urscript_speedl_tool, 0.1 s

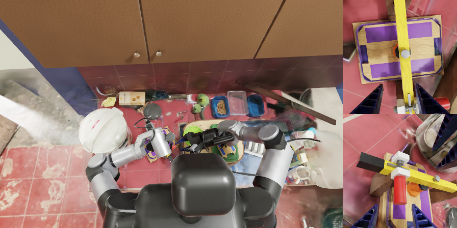R 35 1175 329, -84 52 -14, -45 -54 71, 43. L -78 1149 339, -9 95 30, 88 -7 46, 42. Camera 1307, -1 91 41, 100 1 0

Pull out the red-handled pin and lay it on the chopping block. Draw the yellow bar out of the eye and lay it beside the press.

speedl(in_tool([0.002, -0.011, -0.001, 0.00, 0.00, 0.00]), a=5) # right
rq_move(150) # right
speedl(in_tool([-0.024, 0.012, 0.044, 0.10, -0.13, -0.11]), a=5) # left
rq_move(152) # left
